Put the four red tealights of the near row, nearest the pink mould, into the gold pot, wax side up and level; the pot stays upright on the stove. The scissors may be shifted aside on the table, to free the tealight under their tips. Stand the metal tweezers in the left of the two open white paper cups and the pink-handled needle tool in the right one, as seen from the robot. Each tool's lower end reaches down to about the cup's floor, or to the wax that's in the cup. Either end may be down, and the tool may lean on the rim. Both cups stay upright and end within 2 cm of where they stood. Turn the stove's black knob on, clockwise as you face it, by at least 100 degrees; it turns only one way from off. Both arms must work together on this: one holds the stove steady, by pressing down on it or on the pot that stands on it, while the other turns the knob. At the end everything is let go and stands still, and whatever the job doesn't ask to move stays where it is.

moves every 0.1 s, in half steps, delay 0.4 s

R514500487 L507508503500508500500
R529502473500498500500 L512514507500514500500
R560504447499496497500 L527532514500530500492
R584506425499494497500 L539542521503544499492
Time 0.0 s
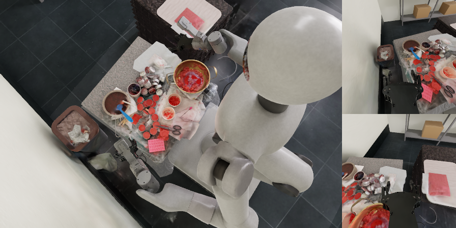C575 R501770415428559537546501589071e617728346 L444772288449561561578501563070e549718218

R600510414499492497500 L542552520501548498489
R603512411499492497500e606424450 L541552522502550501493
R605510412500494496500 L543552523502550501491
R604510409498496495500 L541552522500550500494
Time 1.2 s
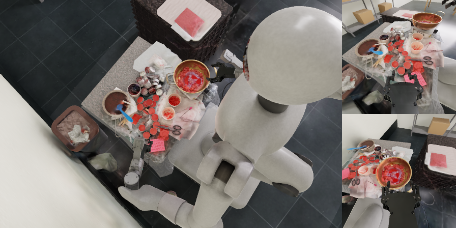C575 R549771373426560529536500593071e657689321 L466794300513557581599500484046e520719217

R500586474498502499485e481556514
R498556484497500501493e490538519
R497524492
R498508499
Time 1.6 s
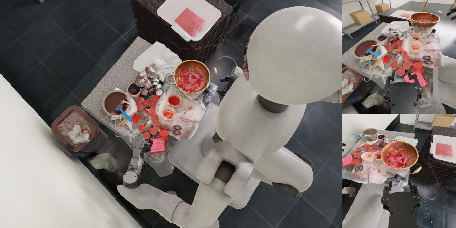C575 R561783361426562527535500594058e659683318 L466795301515557581598500482045e518719218

hold
hold
hold
hold
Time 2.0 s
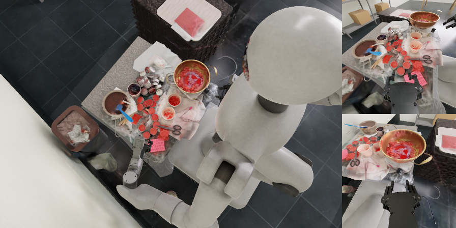C575 R561796358426562527535501594044e656691320 L466795300515557580598500481045e517718217

hold
L501510509
L504522517
L508534527
L508540532
L504538526
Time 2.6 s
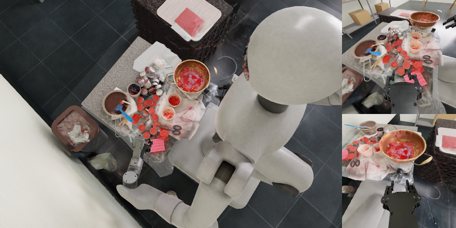C575 R561796358426562527535501594044e656691320 L466796300515557580598500481045e516718217

L502534516
L501528507
L503522503
L501512503500500500474
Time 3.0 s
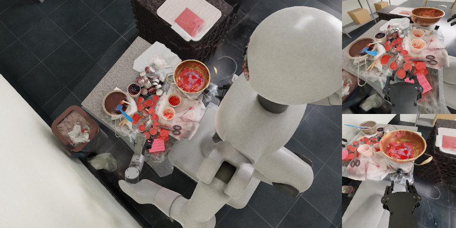C575 R561796358426562527535501594044e656691320 L467803305515557580598500481045e515721222

L501504503500500500474
L503500503500500500484
L503502503500500500486
L504502502500500500486
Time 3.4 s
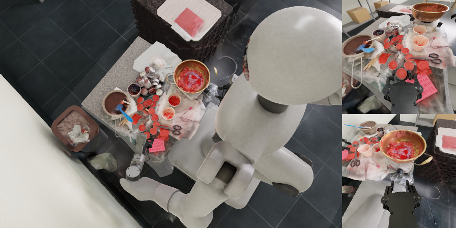C575 R561796358426562527535501594044e656691320 L467808306515557580598500481040e514723227

L502500501501500498486
L502492501
L500484500
L499464497
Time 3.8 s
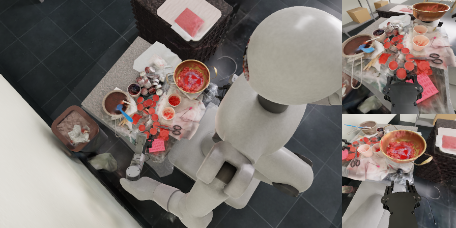C575 R561796358426562527535501594044e656691320 L467808306515557581598500482034e514723227

L499450497
L499458497
L499472497
L499486497
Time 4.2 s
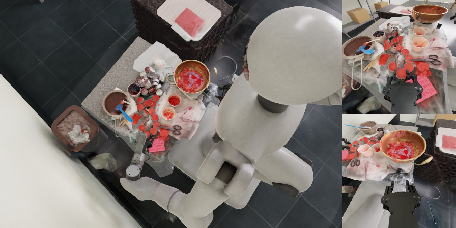C575 R561796358426562527535501594044e656691320 L467806307516557581598499482034e514723226

L499494497
hold
hold
hold
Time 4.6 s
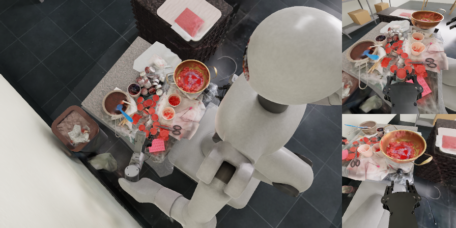C575 R561796358426562527535501594044e656691320 L467799307515557581598499482034e516721221

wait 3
L503480503
L506460507500504500490
L522444529499510502490
L538434549499512502490
L564444575502514501490
L578462592502514501490
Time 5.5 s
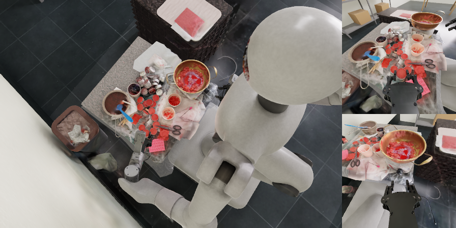C575 R561796358426562527535501594044e656691320 L467797307515557581598499482034e517720220

L585468601502514501490
L582464604502516501490
L582464604503516499490
L579462605504514502490
